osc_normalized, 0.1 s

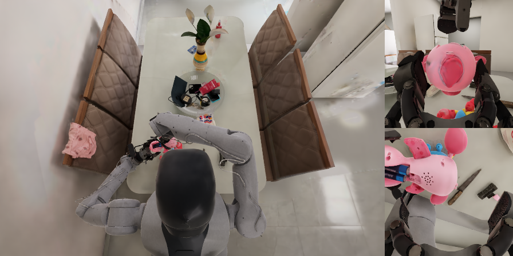R 379 87 281, 10 -3 -99, 57 -82 8, 120. L 347 180 226, 31 -80 52, -93 -36 0, 67. Camera 44 -36 1237, 38 1 -93, 0 -100 -1

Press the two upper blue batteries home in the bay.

[0.005, -0.012, -0.006, -0.009, 0.003, -0.044, -1.00, 0.000, 0.000, 0.000, 0.000, 0.000, 0.000, 0.56]
